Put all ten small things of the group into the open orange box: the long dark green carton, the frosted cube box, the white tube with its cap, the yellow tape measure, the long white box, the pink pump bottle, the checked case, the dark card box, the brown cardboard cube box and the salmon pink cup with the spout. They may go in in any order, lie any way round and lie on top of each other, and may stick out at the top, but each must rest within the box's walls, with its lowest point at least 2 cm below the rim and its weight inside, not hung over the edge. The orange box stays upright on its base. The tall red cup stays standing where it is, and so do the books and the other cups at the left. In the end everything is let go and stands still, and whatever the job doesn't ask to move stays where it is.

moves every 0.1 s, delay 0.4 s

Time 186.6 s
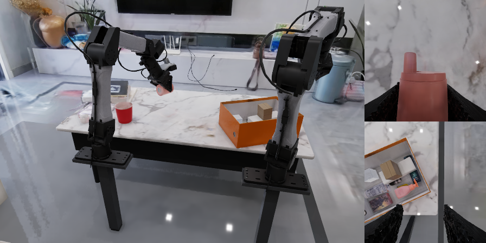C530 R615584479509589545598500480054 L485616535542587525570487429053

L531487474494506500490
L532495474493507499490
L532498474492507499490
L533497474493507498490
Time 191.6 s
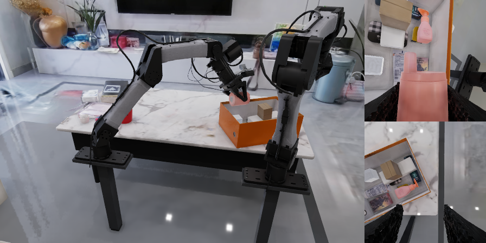C530 R615584479509589545598500480054 L562613486557579479527458414053

L524539493500501498490
L517544496
L513543500501500499490
L509536503
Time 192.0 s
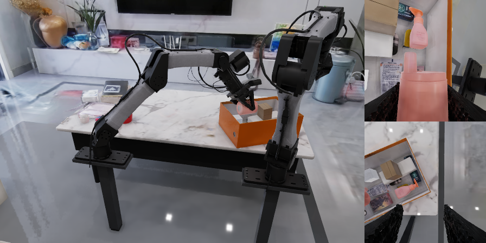C530 R615584479509589545598500480054 L570621483560577477523456413053

L507532506502499497490
L505523505502499497490
L505515505502499497490
L505508506502499497490
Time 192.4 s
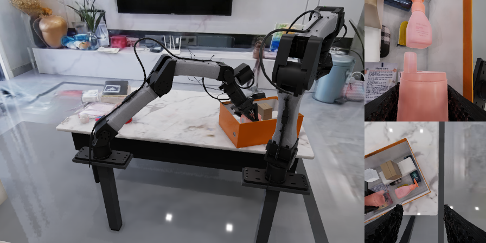C530 R615584479509589545598500480054 L573634480557578475523455414053

L504506505
L502507505501499499518
L502508504501499499518
L501508504501499500514
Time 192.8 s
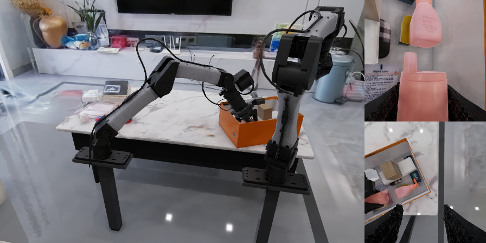C530 R615584479509589545598500480054 L573638480558577475523455414053

L499508503
L498507502
L498505501
L499486501
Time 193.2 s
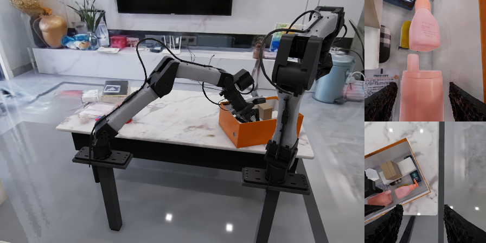C530 R615584479509589545598500480054 L574638481560576475522455413069

L499466502501499500500
L498444501502499497500
L497427501502498494500
L479424496501499496500
